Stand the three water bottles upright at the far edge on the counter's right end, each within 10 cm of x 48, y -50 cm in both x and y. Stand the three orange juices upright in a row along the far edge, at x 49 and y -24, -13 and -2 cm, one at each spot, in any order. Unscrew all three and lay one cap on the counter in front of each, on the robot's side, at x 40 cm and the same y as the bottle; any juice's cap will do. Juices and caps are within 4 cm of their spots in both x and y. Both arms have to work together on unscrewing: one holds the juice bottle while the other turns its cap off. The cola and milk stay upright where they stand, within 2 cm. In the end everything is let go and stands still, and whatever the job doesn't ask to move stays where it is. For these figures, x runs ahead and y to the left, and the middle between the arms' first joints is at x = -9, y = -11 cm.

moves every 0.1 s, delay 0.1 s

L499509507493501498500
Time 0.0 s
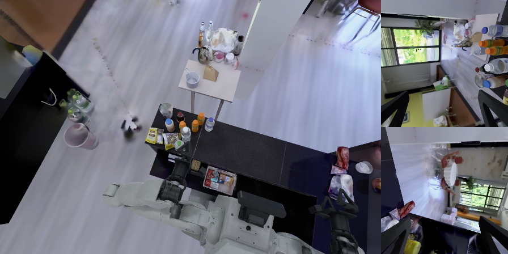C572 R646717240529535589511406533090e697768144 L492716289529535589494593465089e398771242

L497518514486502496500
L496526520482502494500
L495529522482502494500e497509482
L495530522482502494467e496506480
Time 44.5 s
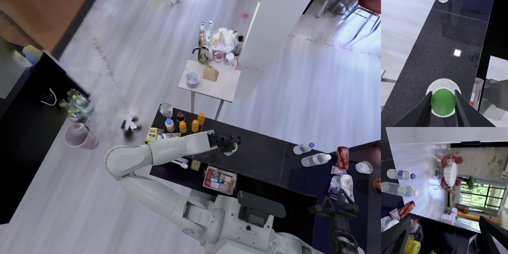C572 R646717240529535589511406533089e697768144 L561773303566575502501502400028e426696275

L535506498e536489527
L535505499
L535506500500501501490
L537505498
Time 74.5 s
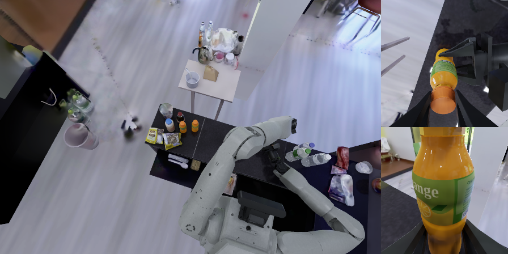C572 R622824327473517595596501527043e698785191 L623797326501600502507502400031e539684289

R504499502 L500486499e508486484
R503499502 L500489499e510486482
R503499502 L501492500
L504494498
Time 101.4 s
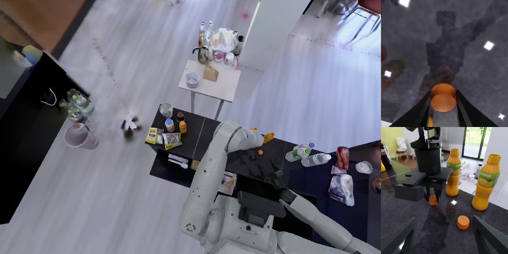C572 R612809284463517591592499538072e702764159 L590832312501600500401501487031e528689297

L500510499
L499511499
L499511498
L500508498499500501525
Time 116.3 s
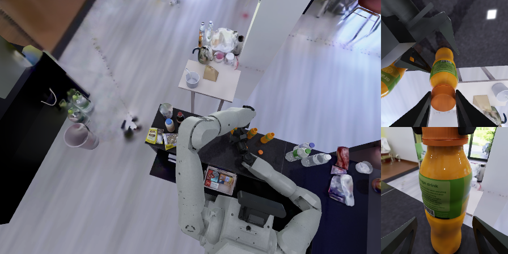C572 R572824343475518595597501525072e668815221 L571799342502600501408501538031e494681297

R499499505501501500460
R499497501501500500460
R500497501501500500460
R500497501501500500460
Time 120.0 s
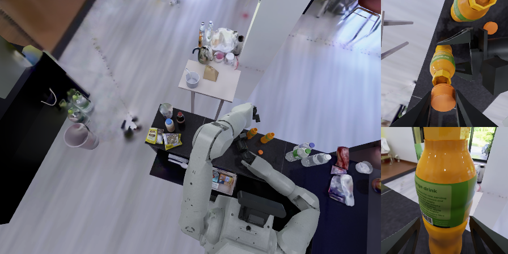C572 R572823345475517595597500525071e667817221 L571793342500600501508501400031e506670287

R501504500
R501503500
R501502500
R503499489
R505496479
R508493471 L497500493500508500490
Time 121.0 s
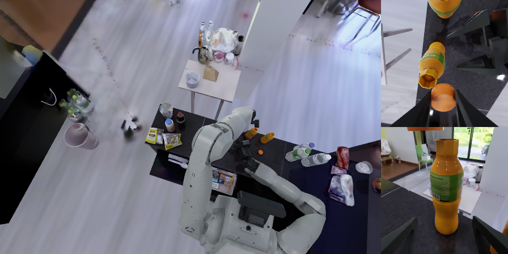C572 R575818329475516595597501525072e675814211 L569793336500600501483501402031e505667284

R510494466 L492499475500519500490
R510494466500499499500e513496469 L493502477500519500490
R510494466500498499500e514494468 L493505477500519500490e486497498
R510496466499497500500 L494512480500519500490e487503504
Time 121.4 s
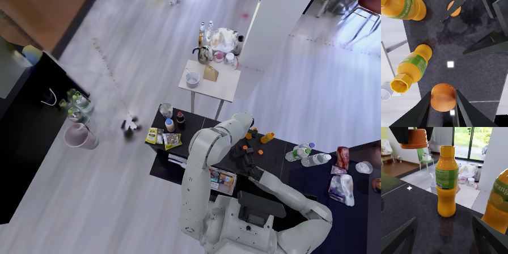C572 R579814317474516595597500526072e681811201 L566794326500600501456501410031e502664281

R510496466499496500500 L494516482499519499490
R511493467499496500500 L495522488499519499490
R511492467500496499500 L497525492500519500490
R510493467500496499500 L497529496499519500490
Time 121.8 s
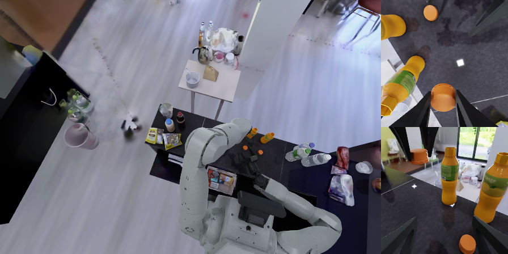C572 R582811304468517593595500532072e687804190 L565800322501600502433502425031e501666283

R510494468500496500500 L498529497499520501490e505517518
R508495473499496500500 L500529498499519501490
R507497478499496499500 L500529498499519500490
R505498488 L501528498499519499490
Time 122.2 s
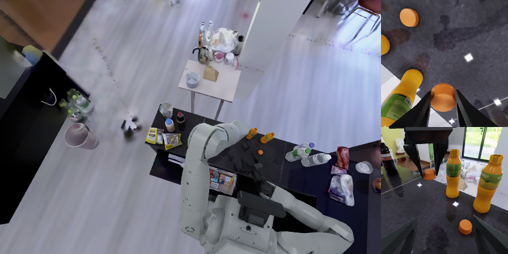C572 R585809293463517591593500538072e693797182 L564810321501600501415501447031e503671288

R503500495 L500528498500519500490
L500528499500519500490
L500529498499520501490
L500529498499518501490
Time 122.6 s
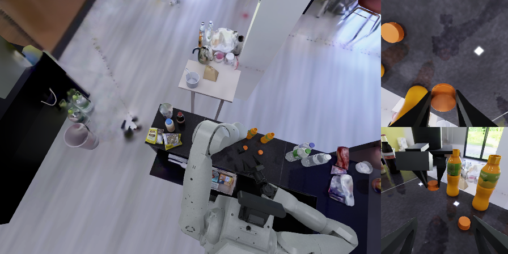C572 R585808292462517591592500538072e694795180 L564820321501600501404501472031e507676293

L500528498499516500490
L500519498499510500490
L500516499500504500490
L501515500e513507503
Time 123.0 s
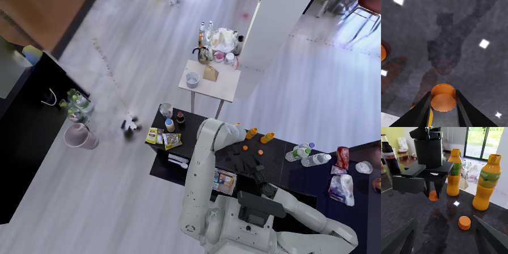C572 R585809292462518591592500538072e694795180 L564828320501600500401501487031e511681296

L501515499e514507503
L500514499
L501511498
L501510500
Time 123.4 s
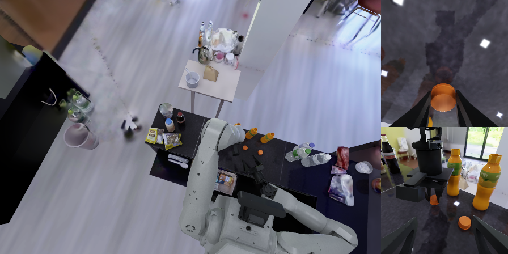C572 R585809292462518591592500538072e694795180 L564832320501600500401501488031e514683297

L501509500
L500510500
L499510500e509505502
L500507500500500500525e508503500
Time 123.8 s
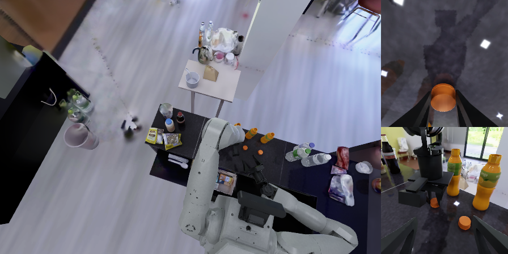C572 R585809292462518591592500538072e694795179 L564835321501600500401501487031e516685298

L501503499500500500525
L502502499500500500523
L501502499500500500506
L501502499
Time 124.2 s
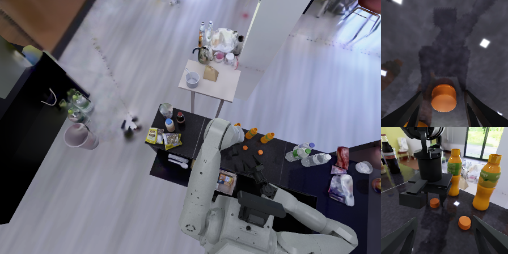C572 R585809292462517591592500538072e694795179 L564836321500600501401500487054e517685298

L501501499
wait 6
L500489500
L500478500
L498464501
L496455503
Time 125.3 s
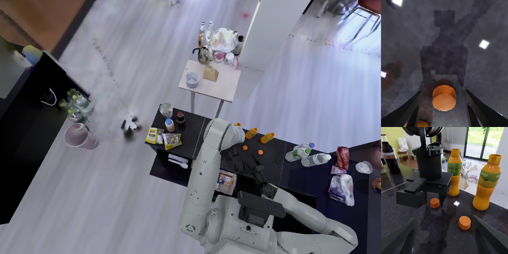C572 R585809292462517591592500538072e694795179 L564831319500600499401500488055e515681295

L490452502
L486454500e465470479
L484460498e465476482
L486466500
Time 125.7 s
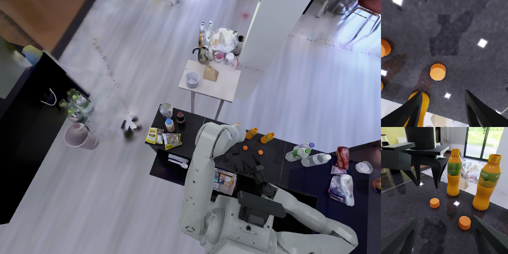C572 R585809292462517591592500538072e694795179 L560814319501600500401501487055e507671288

L492480500
L497491501
L499498501
hold
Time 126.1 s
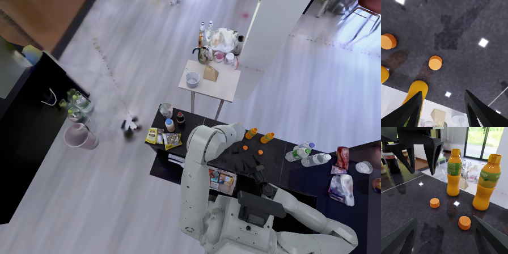C572 R585809292462517591592500538072e694795179 L558808319501600501401502487055e501667284

hold
hold
hold
hold
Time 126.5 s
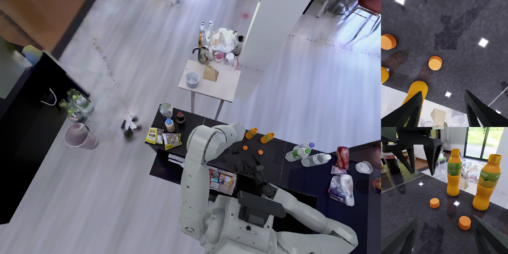C572 R585809292462517591592500538072e694795179 L558808319501600501401501487055e501667284

hold
hold
hold
hold
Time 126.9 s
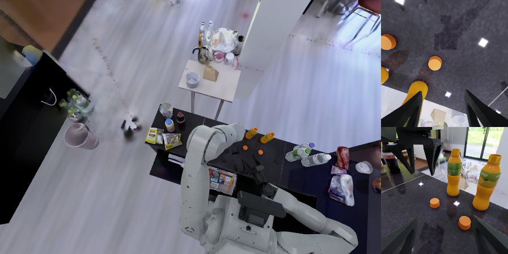C572 R585809292462517591592500538072e694795179 L558809319501600501401501487055e501667284

hold
hold
hold
hold
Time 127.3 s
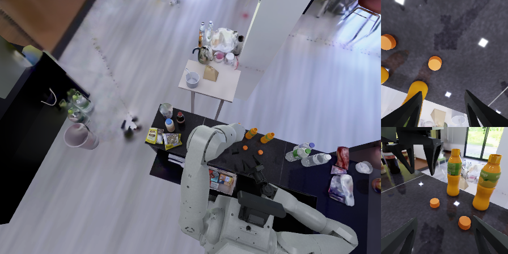C572 R585809292462517591592500538072e694795179 L558809319501600501401501487055e501667284

done
